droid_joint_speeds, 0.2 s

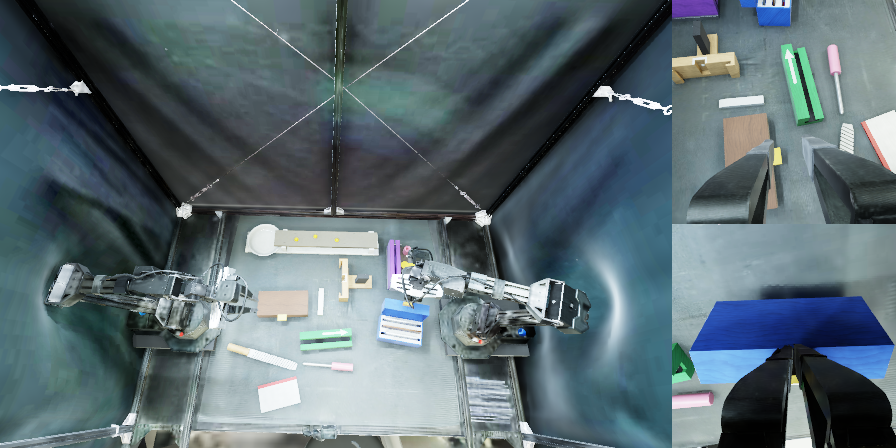R joints -22 -21 39 5 71 78, 60 -244 149, -7 3 -100, -17 -98 -2, 0. L joints -2 -50 40 1 50 -1, -4 209 302, -2 -76 -65, -100 4 -1, 18. Camera -218 -1 1239, 44 -1 -90, 2 -100 2

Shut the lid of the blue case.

[0.45, -0.06, -0.03, -0.16, 0.06, 0.48, 1.00, 0.00, 0.00, 0.00, 0.00, 0.00, 0.00, 0.71]
